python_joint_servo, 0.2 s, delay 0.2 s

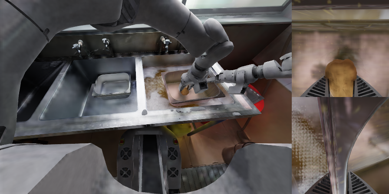R joints 94 -30 144 -115 -33 -15 -38, 473 -383 -17, 49 37 -79, -10 92 38, 23. L joints -56 -15 114 -82 -13 12 -60, 420 -235 -29, 23 -9 -97, -13 98 -12, 44. Base. Head 0 57. Camera 44 25 449, 55 0 -83, 0 -100 0
right.servo_j([1.634, -0.525, 2.518, -2.015, -0.580, -0.259, -0.669])
right.gripper.move(0.023)
left.servo_j([-0.980, -0.265, 1.994, -1.436, -0.230, 0.216, -1.044])
left.gripper.move(0.044)
base.move(0.000, 0.000, 0.000)
head.move(0.000, 0.998)

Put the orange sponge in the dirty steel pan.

right.gripper.move(0.000)
left.servo_j([-0.947, -0.257, 1.980, -1.430, -0.192, 0.216, -1.058])
left.gripper.move(0.038)
